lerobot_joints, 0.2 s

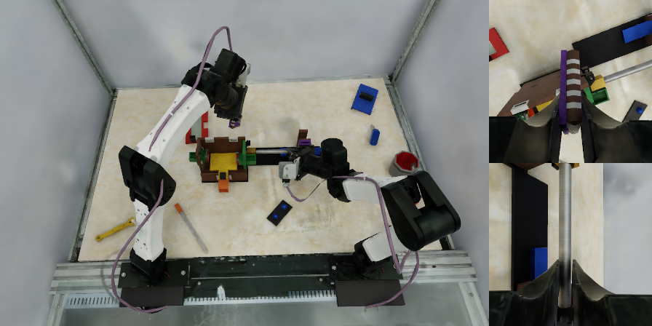R joints 22 83 27 32 -30 -77, 344 -112 106, 55 76 -35, 56 -2 83, 13. L joints -33 117 126 -68 -3 -13, 402 50 226, 47 -24 -85, -36 -93 7, 16. Camera -194 7 963, 51 2 -86, -2 -100 -4
{"right_j1.pos": 21.9, "right_j2.pos": 83.4, "right_j3.pos": 27.0, "right_j4.pos": 31.6, "right_j5.pos": -29.8, "right_j6.pos": -76.6, "right_grip.pos": 14, "left_j1.pos": -33.1, "left_j2.pos": 116.7, "left_j3.pos": 126.0, "left_j4.pos": -68.1, "left_j5.pos": -2.7, "left_j6.pos": -12.6, "left_grip.pos": 18}

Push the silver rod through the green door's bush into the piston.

{"right_j1.pos": 23.1, "right_j2.pos": 83.9, "right_j3.pos": 27.4, "right_j4.pos": 32.2, "right_j5.pos": -28.6, "right_j6.pos": -75.9, "right_grip.pos": 0, "left_j1.pos": -33.1, "left_j2.pos": 116.7, "left_j3.pos": 126.0, "left_j4.pos": -68.1, "left_j5.pos": -2.7, "left_j6.pos": -12.6, "left_grip.pos": 0}
